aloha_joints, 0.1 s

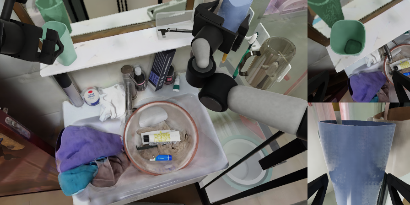R joints 44 138 79 -134 -65 21 -93, 543 -210 597, 82 -57 8, 57 82 3, 80. L joints -125 62 -103 -97 122 45 12, 429 226 594, 61 -8 -79, -22 -97 -7, 88. Camera 90 -44 954, 48 3 -88, 4 -100 -1
[-2.186, 1.076, -1.790, -1.701, 2.126, 0.778, 0.206, 0.98, 0.765, 2.412, 1.384, -2.340, -1.141, 0.375, -1.625, 0.89]

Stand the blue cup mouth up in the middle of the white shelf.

[-2.206, 1.078, -1.789, -1.710, 2.141, 0.772, 0.198, 0.98, 0.751, 2.423, 1.362, -2.333, -1.139, 0.398, -1.621, 0.89]
